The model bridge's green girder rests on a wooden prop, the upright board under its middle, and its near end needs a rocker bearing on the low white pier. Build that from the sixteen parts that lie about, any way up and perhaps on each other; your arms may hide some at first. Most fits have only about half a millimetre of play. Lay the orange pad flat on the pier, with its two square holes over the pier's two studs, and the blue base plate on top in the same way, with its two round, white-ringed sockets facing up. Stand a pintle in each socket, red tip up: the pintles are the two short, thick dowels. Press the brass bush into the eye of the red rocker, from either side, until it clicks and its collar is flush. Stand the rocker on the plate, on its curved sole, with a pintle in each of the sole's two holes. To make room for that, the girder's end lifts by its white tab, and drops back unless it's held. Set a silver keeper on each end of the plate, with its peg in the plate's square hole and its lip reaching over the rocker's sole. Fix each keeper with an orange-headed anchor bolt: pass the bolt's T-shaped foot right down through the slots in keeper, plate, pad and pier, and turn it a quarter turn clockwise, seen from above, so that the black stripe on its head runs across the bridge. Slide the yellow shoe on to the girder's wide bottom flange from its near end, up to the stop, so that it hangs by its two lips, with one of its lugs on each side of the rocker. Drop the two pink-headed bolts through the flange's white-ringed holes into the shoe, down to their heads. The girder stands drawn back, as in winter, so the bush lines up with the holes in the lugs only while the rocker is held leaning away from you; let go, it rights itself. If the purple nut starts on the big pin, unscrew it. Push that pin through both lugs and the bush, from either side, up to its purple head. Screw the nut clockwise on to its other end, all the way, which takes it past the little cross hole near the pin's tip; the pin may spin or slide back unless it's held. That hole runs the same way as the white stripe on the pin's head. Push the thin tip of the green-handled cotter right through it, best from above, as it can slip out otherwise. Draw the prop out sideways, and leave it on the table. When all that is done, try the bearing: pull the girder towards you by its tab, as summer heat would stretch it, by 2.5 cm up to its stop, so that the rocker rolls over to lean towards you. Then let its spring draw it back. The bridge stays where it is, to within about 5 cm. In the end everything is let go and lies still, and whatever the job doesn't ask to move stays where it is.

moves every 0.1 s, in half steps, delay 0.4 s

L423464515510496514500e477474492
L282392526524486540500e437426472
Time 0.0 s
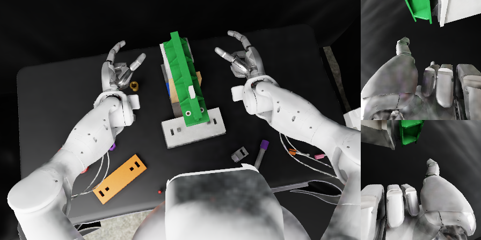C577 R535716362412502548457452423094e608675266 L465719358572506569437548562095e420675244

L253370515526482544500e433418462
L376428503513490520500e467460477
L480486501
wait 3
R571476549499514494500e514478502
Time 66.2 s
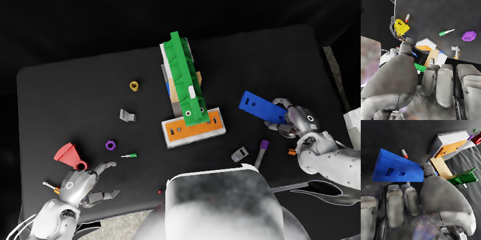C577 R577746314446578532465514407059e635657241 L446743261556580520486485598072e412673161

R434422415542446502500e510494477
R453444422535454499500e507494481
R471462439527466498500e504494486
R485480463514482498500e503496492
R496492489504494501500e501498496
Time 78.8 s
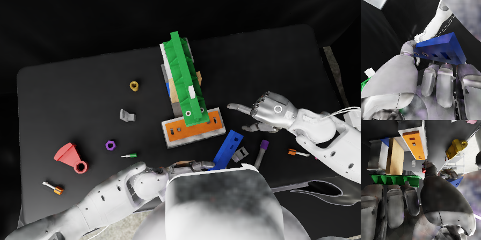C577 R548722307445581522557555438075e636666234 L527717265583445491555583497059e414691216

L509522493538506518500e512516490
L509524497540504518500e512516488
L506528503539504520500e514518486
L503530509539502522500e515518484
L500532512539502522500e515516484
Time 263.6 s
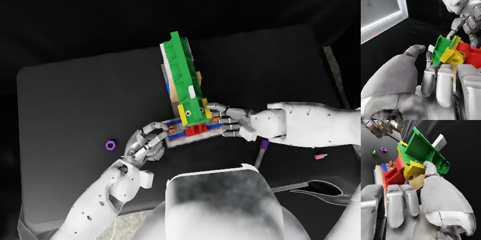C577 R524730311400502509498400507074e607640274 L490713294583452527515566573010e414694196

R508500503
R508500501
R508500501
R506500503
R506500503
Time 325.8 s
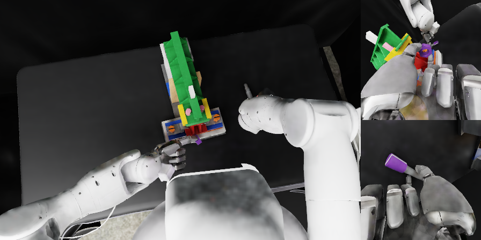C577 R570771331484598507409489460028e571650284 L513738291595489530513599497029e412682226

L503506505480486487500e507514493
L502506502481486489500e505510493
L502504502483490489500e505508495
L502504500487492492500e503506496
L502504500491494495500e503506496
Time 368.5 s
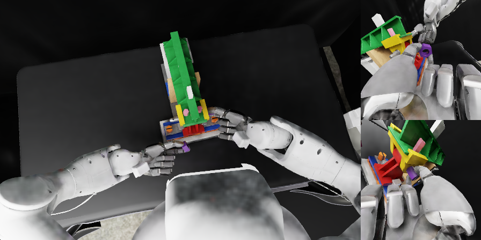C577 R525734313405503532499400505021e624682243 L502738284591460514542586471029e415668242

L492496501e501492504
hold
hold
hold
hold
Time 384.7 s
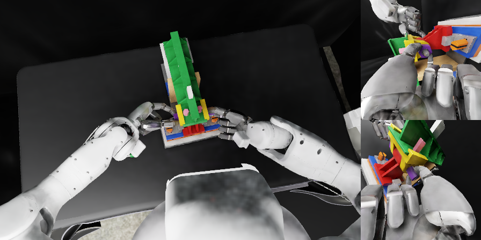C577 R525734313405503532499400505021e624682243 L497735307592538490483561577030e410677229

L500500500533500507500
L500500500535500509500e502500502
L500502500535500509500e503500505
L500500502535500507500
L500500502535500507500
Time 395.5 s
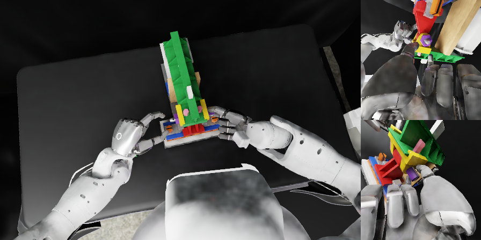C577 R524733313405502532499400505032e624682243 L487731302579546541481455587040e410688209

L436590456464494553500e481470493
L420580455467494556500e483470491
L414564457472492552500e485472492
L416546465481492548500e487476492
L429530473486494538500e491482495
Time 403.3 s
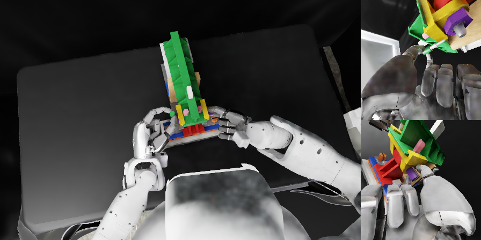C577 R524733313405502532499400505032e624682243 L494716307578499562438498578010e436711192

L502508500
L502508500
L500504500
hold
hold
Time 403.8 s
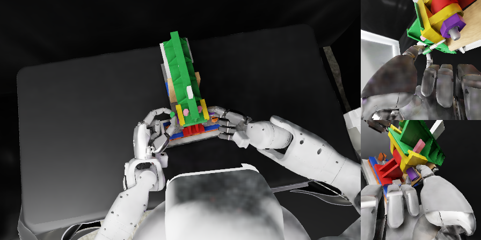C577 R524733313405502532499400505032e624682243 L495718307578499562438498578010e439712191

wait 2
L500504500496500499500
L500506500494500499500
L500504500
L500504500
L500506500
L500504500
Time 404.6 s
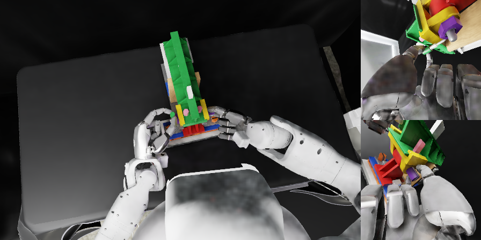C577 R524733313405502532499400505032e624682243 L494719307578500562438499578010e439712191

L500504500
L500504500
L500506500
L500506500
L500506500
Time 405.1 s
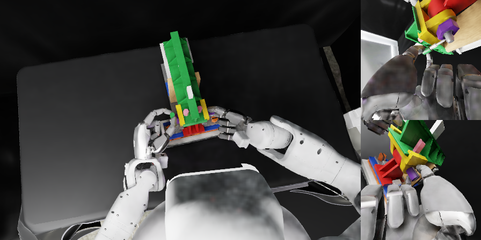C577 R524733313405502532499400505032e624682243 L494720307578500562438500578010e439712191

L500504500
hold
hold
hold
L498500500
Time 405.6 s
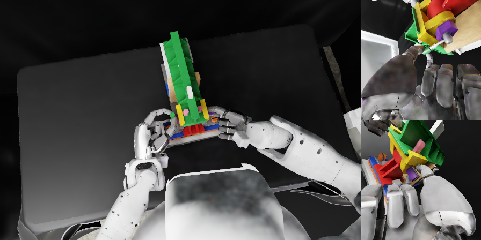C577 R524733313405502532499400505032e624682243 L495720307578500562438500578010e439712191

L496496499
L498496502
L499498504
L502498502
L504498501
L504498501
L502498498
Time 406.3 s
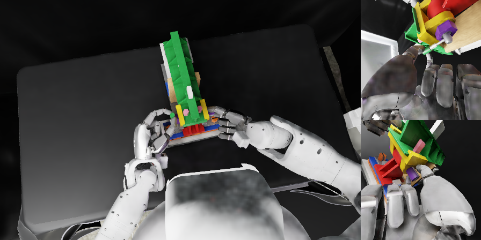C577 R524733313405502532499400505032e624682243 L494721307579500562438500579010e439712191

L501498496
L501498496
L498498498
L496498499
L498498502
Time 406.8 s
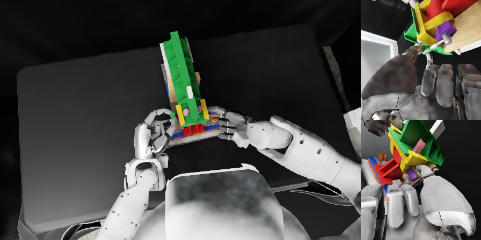C577 R524733313405502532499400505032e624682243 L495721307578500562438501578010e439712191

L499498504
L500500502
L502502500
hold
hold
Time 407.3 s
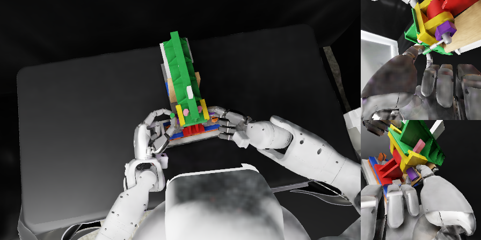C577 R524733313405502532499400505032e624682243 L494721307579500562438500579009e439712191

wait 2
L500500500500500502500
L500504500
L500508500498500502500
L500508498
L500508498497500504500
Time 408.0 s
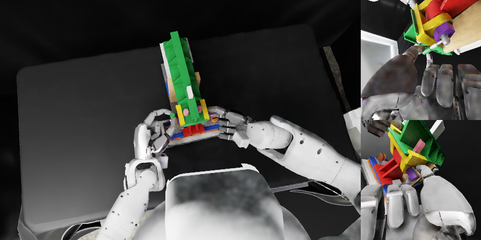C577 R524733313405502532499400505032e624682243 L494721307578501562438500578009e439712191

L500508500
L500506500
L500506500
L498508500
L498508500
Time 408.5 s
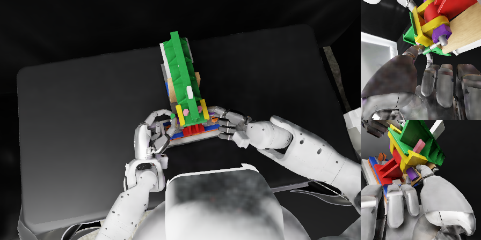C577 R524733313405502532499400505032e624682243 L495723307578503562438500579009e439712191

L500508500
L500506500
hold
hold
hold
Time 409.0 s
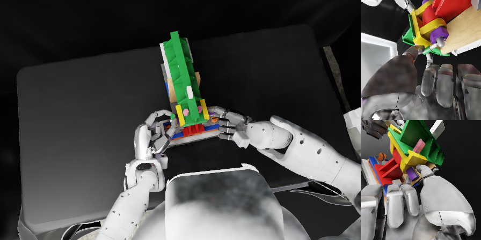C577 R524733313405502532499400505032e624682243 L495724307578503562438500579009e439712191

L500502500498500500515
L500502500498500500515
L500500500500500500507
hold
hold
hold
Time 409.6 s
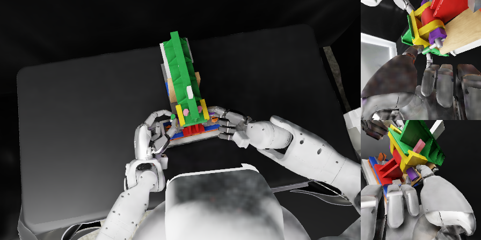C577 R524733313405502532499400505032e624682243 L495725307578504562438501578016e439712191

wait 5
L496496497
L493494493
L491496493
L491496495
L493496495
L495498495
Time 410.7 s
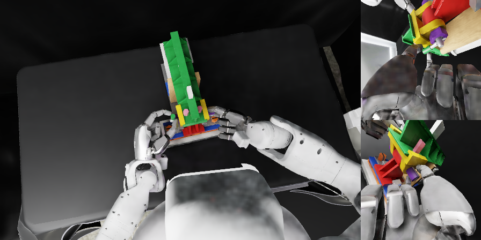C577 R524733313405502532499400505032e624682243 L494724306578503562438501578019e439712191

L495498495
L495498495
L495498495
L495498495
L494498497
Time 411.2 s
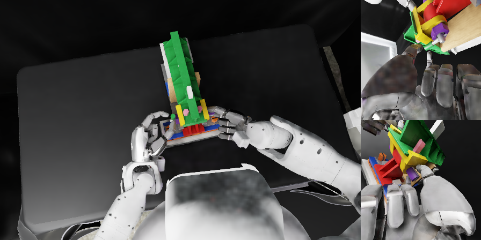C577 R524733313405502532499400505032e624682243 L492723305578504562438501578019e437711189

L496496497
L497496495
L495498495
L495498495
L495498495
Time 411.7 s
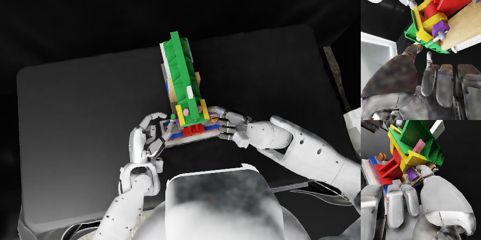C577 R524733313405502532499400505032e624682243 L491722304578504562438501578020e436710188

L496498497
L498500500500500500521
L500500500500500500521
L500500500500502500509
hold
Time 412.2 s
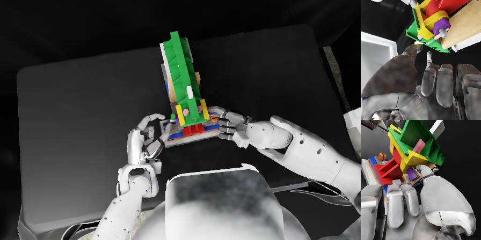C577 R524733313405502532499400505032e624682243 L490722303578504562438501578020e435709187

hold
hold
hold
hold
hold
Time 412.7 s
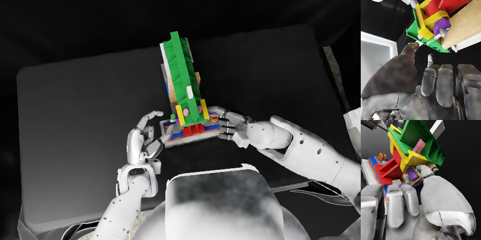C577 R524733313405502532499400505032e624682243 L489722303579504562438501579039e434709188

hold
L482524524496502514500e493500517
L430576576483506544500e477494555
L372602610470504564500e466486578
L377572589474498551500e472486563
L443524540491496521500e488492528
L491502507
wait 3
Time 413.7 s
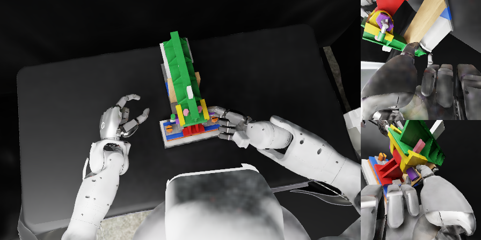C577 R524733313405502532499400505032e624682243 L468739321571542556441492580039e429707200

hold
L507500505500504500500e503502507
L527502520495512503500e513506524
L551502536493522509500e525512546
L570502545490528513500e535512564
L580498548488532514500e541508575
L580494545487532516500e543502577
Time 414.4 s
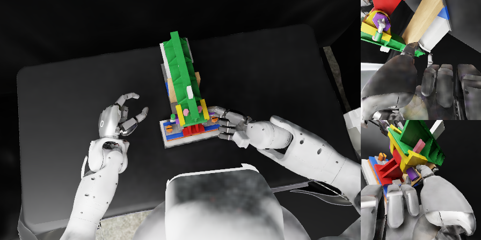C577 R524733313405502532499400505032e624682243 L469740323572544554443492582039e430707203

L573492537488530514500e540496571
L557492527488524512500e532494557
L534492515493514509500e519494535
L513498506497504504500e508498513
hold
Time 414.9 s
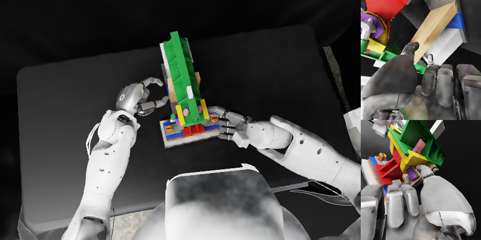C577 R524733313405502532499400505032e624682243 L487741334576559528468496595039e438709218

hold
hold
hold
L506504501
L510508502
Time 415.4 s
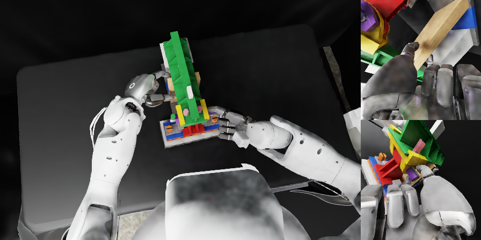C577 R524733313405502532499400505032e624682243 L493740336575564518477499597039e443708226

L510508503
L508506503
L508504501
L508504501
L508504503
L506504503
L504502501
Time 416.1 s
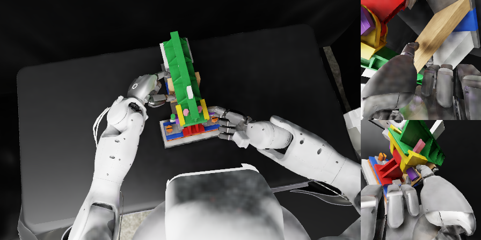C577 R524733313405502532499400505032e624682243 L495742337574564518476500597039e444708227

L504502501
L506504501
L506502501
L506502501
L506504503
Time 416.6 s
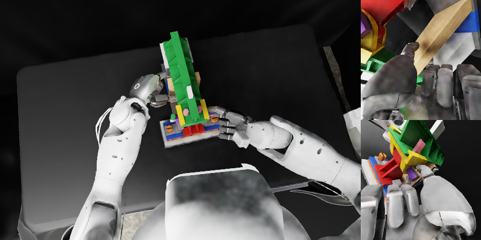C577 R524733313405502532499400505032e624682243 L497743337575564518476500597039e445708227

L506504503
L506502501
L506502501
L504502501
L502500500500502498474
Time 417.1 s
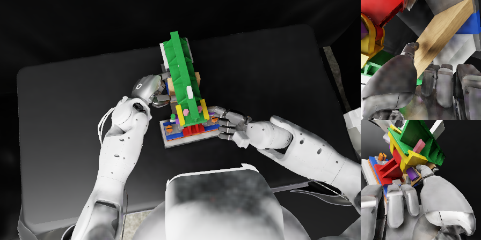C577 R524733313405502532499400505032e624682243 L498744338574564518476500597039e446708228

L502500500500502498474
L502498502500500500493
L500500502500500500495
L500500502500500500495
L500498502500498500495
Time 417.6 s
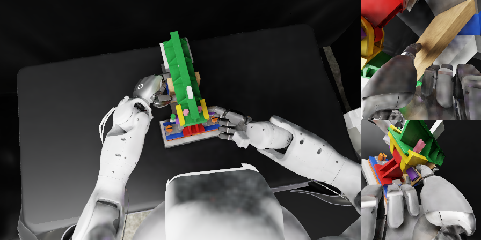C577 R524733313405502532499400505032e624682243 L499745337575564518477500597024e447708228

L500500502500498500505
L500500500
hold
hold
L492500499
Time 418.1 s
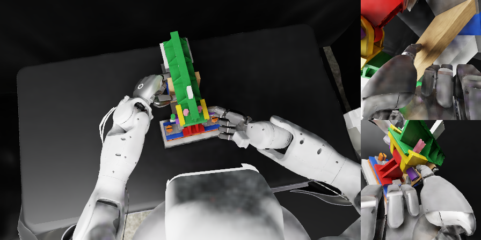C577 R524733313405502532499400505032e624682243 L499745338575564517477500597023e447708228

L486500498
L477500494
L471500494
L468500495
L468500495
L468500495
L476500496
L476500496
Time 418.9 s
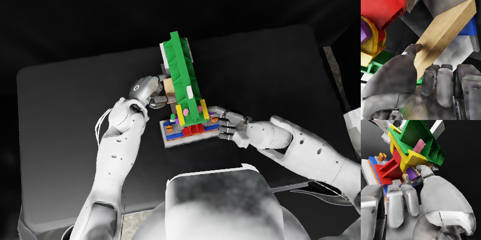C577 R524733313405502532499400505032e624682243 L495745336575563517477500597023e445708227

L471500494
L469500493
L469500493
L469500493
L472500496
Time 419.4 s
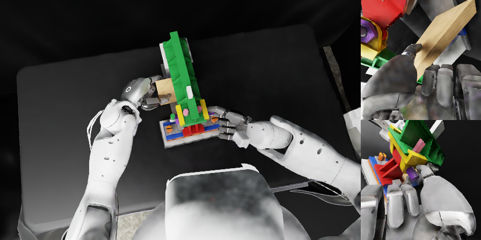C577 R524733313405502532499400505032e624682243 L489745335575563518477500597023e441708225

L472500496
L470500495
L470500495
L473500494
L475500494
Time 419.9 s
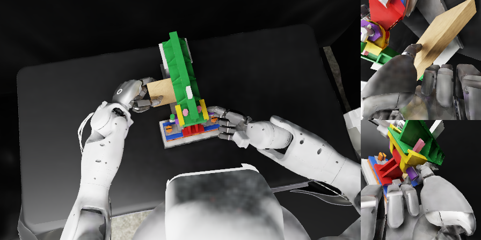C577 R524733313405502532499400505032e624682243 L483745333575563517478500597023e438707223

L478500497
L480500497
L486500496
L486498496
L492498497
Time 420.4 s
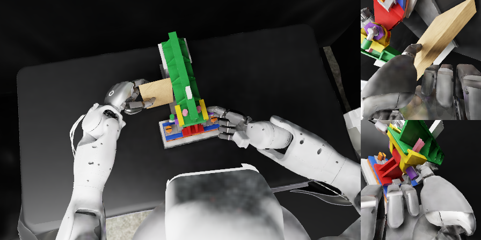C577 R524733313405502532499400505032e624682243 L476745332575563518477500597023e435706222

L492498497
L492498497
L492498497
L492498497
L492498499
